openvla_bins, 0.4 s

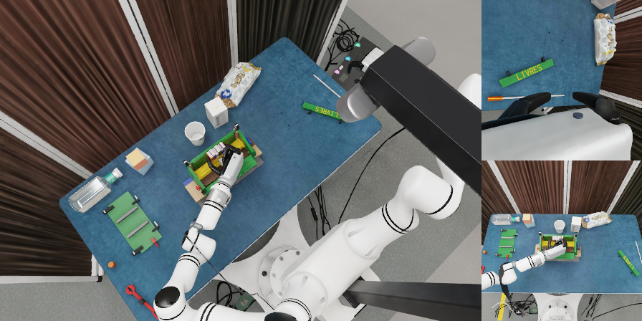R 364 -273 1074, -50 14 86, -67 -69 -28, 29, tips -9 75 129, -9 126 135, -15 88 81, -33 87 76, -52 92 73. L -77 -27 1094, -59 -58 57, 78 -59 21, 63, tips -7 58 139, -7 140 147, 6 89 89, 23 90 84, 42 97 82. Camera 1201, 0 -33 -94

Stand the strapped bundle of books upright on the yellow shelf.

128 128 128 128 128 128 86 128 128 128 128 128 128 128 128 128 128 128 128 128 128 128 127 127 131 128 128 128 42 128 128 128 128 128 128 128 128 128 128 128 128 128 128 128
